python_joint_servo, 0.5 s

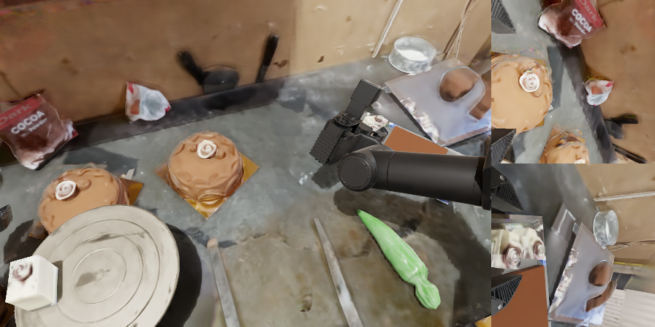R joints -89 -40 117 -84 -122 -30 -82, 637 -387 109, 54 -70 -47, -79 -61 0, 78. L joints -5 53 35 -122 32 79 -45, 477 447 218, 75 -31 -58, -37 -93 1, 108. Camera 148 30 709, 57 -9 -82, -16 -99 0
right.servo_j([-1.560, -0.695, 2.034, -1.473, -2.130, -0.531, -1.423])
right.gripper.move(0.078)
left.servo_j([-0.079, 0.920, 0.612, -2.137, 0.560, 1.381, -0.780])
left.gripper.move(0.108)

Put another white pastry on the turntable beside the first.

right.servo_j([-1.481, -0.590, 2.021, -1.279, -2.173, -0.573, -1.422])
